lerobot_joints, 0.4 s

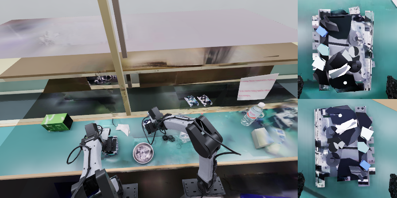R joints 34 108 67 -20 3 8, 372 6 55, 43 21 -88, 42 -91 -1, 94. L joints 23 67 42 -45 9 24, 235 303 95, 36 -2 -93, -4 -100 0, 93. Camera -118 49 854, 69 -3 -72, -6 -100 -3
{"right_j1.pos": 33.8, "right_j2.pos": 107.7, "right_j3.pos": 66.6, "right_j4.pos": -20.4, "right_j5.pos": 3.4, "right_j6.pos": 7.8, "right_grip.pos": 100, "left_j1.pos": 23.4, "left_j2.pos": 67.2, "left_j3.pos": 41.9, "left_j4.pos": -45.1, "left_j5.pos": 8.9, "left_j6.pos": 23.9, "left_grip.pos": 99}

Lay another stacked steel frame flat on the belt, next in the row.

{"right_j1.pos": 34.2, "right_j2.pos": 108.5, "right_j3.pos": 66.9, "right_j4.pos": -19.4, "right_j5.pos": 3.5, "right_j6.pos": 7.3, "right_grip.pos": 100, "left_j1.pos": 23.6, "left_j2.pos": 67.1, "left_j3.pos": 40.8, "left_j4.pos": -45.4, "left_j5.pos": 8.9, "left_j6.pos": 24.5, "left_grip.pos": 100}
